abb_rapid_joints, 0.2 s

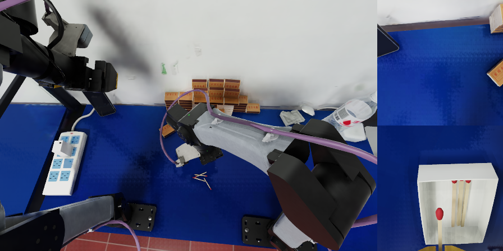R joints 50 105 68 -58 13 -65, 221 -25 36, 12 -21 -97, 90 44 2, 0. L joints 12 78 99 -84 7 12, 278 270 303, 47 -2 -88, -3 -100 0, 93. Camera 19 -5 628, 44 9 -89, 11 -99 -5
T_ROB_R: MoveAbsJ [50.2,104.8,67.9,-57.8,13.2,-65.1], vmax, fine, tool0;
T_ROB_R: g_MoveTo 0.1;
T_ROB_L: MoveAbsJ [12.2,77.9,98.7,-83.7,6.6,11.8], vmax, fine, tool0;
T_ROB_L: g_MoveTo 92.8;

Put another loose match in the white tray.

T_ROB_R: MoveAbsJ [50.7,106.8,69.0,-58.2,13.2,-64.8], vmax, fine, tool0;
T_ROB_R: g_MoveTo 0.0;
T_ROB_L: g_MoveTo 93.0;
